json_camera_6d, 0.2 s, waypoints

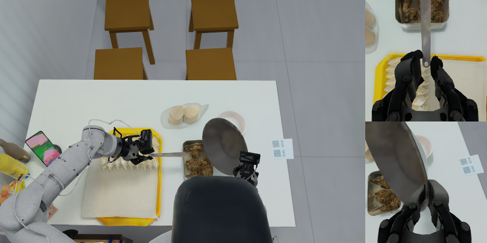R 234 154 1159, 13 -56 82, 99 17 -4, 2. L -129 132 1208, 72 25 65, 5 91 -41, 12. Camera 1342, 0 -41 -91
{"right": {"position": [0.234, 0.154, 1.159], "rotation": [0.115, -0.812, -0.572, 0.985, 0.167, -0.039], "gripper": 0.002}, "left": {"position": [-0.129, 0.132, 1.208], "rotation": [0.691, -0.333, -0.642, 0.055, 0.909, -0.413], "gripper": 0.012}}

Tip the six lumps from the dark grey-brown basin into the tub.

{"right": {"position": [0.264, 0.158, 1.156], "rotation": [0.247, -0.829, -0.501, 0.964, 0.265, 0.038], "gripper": 0.000}, "left": {"position": [-0.130, 0.132, 1.209], "rotation": [0.693, -0.328, -0.642, 0.053, 0.912, -0.408], "gripper": 0.000}}
